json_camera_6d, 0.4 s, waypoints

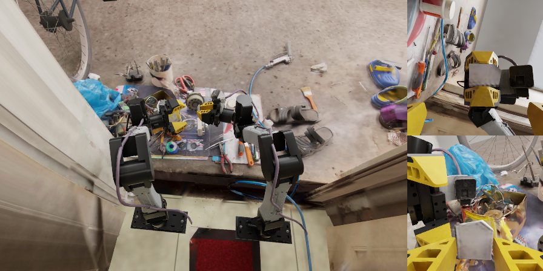R -11 -103 910, -95 -22 21, 31 -68 66, 28. L -83 -82 902, 93 -24 26, 1 -72 -70, 86. Camera 924, 2 -50 -87
{"right": {"position": [-0.011, -0.103, 0.910], "rotation": [-0.001, -0.696, -0.718, 0.305, -0.684, 0.662], "gripper": 0.028}, "left": {"position": [-0.083, -0.082, 0.902], "rotation": [-0.359, -0.653, 0.667, 0.009, -0.717, -0.697], "gripper": 0.086}}

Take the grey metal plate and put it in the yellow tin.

{"right": {"position": [-0.015, -0.096, 0.917], "rotation": [-0.001, -0.715, -0.699, 0.303, -0.666, 0.682], "gripper": 0.000}, "left": {"position": [-0.083, -0.082, 0.902], "rotation": [-0.359, -0.653, 0.667, 0.009, -0.717, -0.697], "gripper": 0.086}}
